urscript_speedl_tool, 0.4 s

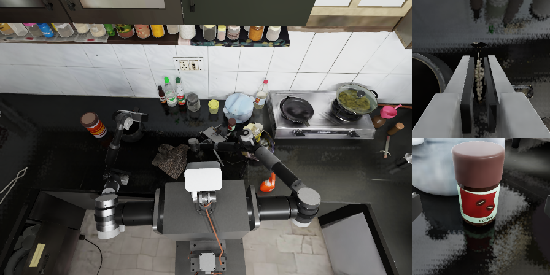R 103 1272 789, 65 29 70, 73 0 -68, 81. L -430 1119 802, 13 81 58, 98 -1 -21, 6. Camera 1358, -2 87 50, 100 2 0

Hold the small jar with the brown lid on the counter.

speedl(in_tool([0.008, -0.003, 0.004, 0.00, 0.00, 0.00]), a=5) # right
rq_move(0) # right
speedl(in_tool([-0.057, -0.241, -0.034, 0.13, -0.10, -0.13]), a=5) # left
rq_move(255) # left
